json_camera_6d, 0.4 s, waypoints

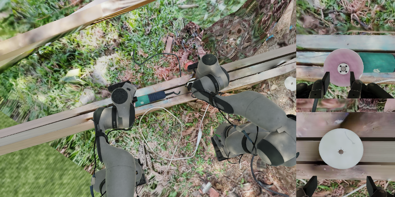R 309 -59 1362, 7 34 94, 96 -28 3, 89. L -127 30 1284, -2 11 99, 96 -28 5, 41. Camera 1507, 0 -11 -99
{"right": {"position": [0.309, -0.059, 1.362], "rotation": [-0.274, -0.895, 0.351, 0.959, -0.282, 0.029], "gripper": 0.089}, "left": {"position": [-0.127, 0.030, 1.284], "rotation": [-0.285, -0.953, 0.099, 0.958, -0.281, 0.052], "gripper": 0.041}}

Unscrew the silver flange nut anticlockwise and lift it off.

{"right": {"position": [0.306, -0.050, 1.410], "rotation": [-0.270, -0.894, 0.357, 0.960, -0.278, 0.029], "gripper": 0.089}, "left": {"position": [-0.122, 0.031, 1.324], "rotation": [-0.285, -0.953, 0.107, 0.959, -0.282, 0.044], "gripper": 0.041}}
